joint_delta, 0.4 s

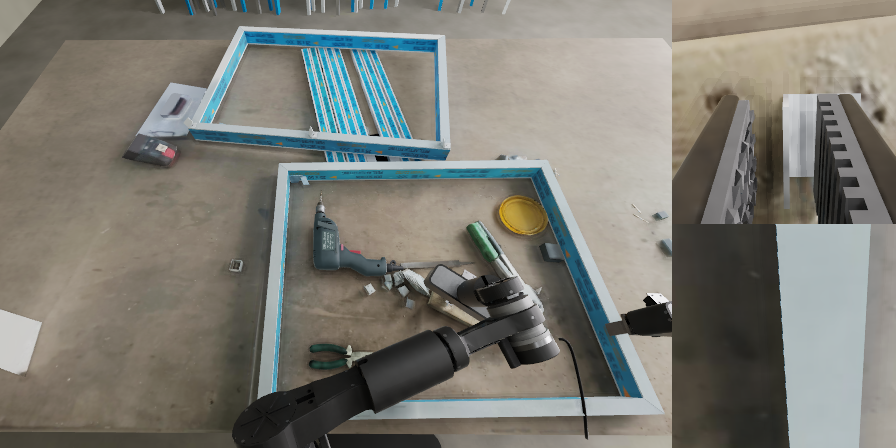R joints -70 76 101 -107 13 130 -6, 479 -423 100, -1 2 -100, -2 -100 -2, 80. L joints -132 -115 162 -50 -24 77 -35, 557 -82 43, 19 -12 -97, -58 -82 -1, 13. Camera 399 177 717, 46 1 -89, 1 -100 -1

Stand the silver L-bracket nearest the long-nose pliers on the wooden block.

R502502498501498501501500 L499504499485499511497512
